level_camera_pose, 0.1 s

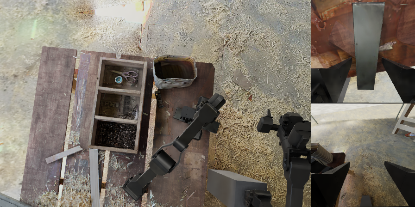R 471 1186 120, 8 64 76, 99 1 -12, 86. L 197 1451 117, -2 100 -2, 35 2 94, 74. Camera 1480, 1 99 13, 100 -1 0
R618796280508564576599501488086 L549863279498600498535502594074

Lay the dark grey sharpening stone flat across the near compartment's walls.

L549864279499600498535502594074
